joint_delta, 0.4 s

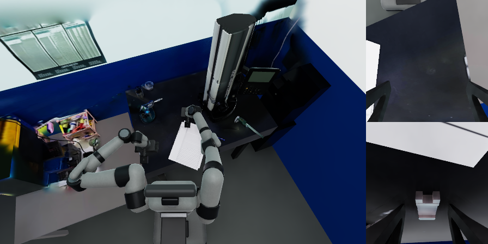R joints -43 1 -26 -50 -115 -49 -40, 630 -87 14, 43 -5 -90, 11 99 -1, 49. L joints -21 81 -21 -142 -21 -48 -84, 297 171 135, -2 -2 -100, 2 100 -2, 89. Camera -97 -49 1268, 46 0 -89, -1 -100 -1

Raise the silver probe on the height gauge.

R501504496489511498488501 L501502499494499505500500
